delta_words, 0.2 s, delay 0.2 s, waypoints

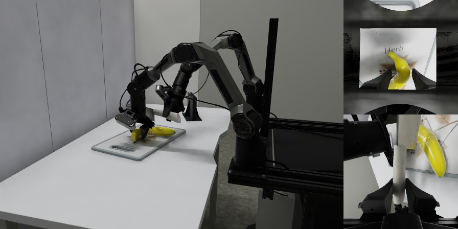R -16 296 1075, -40 74 -54, 45 67 59, 26. L -137 373 1107, -8 93 35, -81 -27 52, 54. Camera 411, 0 26 97, 100 0 0

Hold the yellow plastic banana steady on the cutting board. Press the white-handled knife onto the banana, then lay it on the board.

R left 25 up 18 away 31 tipaway 13 ccw 15 tipleft 11 close 26 L right 1 up 23 near 5 tipaway 0 open 7
